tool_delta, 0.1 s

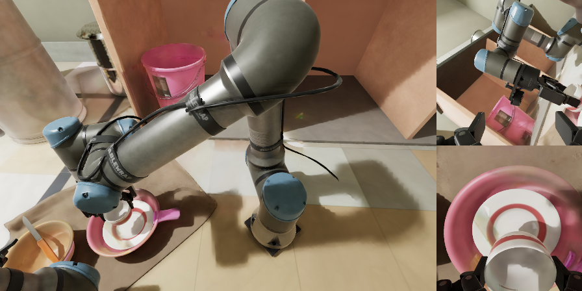R -332 588 285, 8 99 -15, 88 0 48, 78. L -533 460 186, 75 -18 64, 47 82 -32, 87. Camera 692, -2 72 69, 100 3 0

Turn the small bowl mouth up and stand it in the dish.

R508499548500500500460 L500500500500500500501
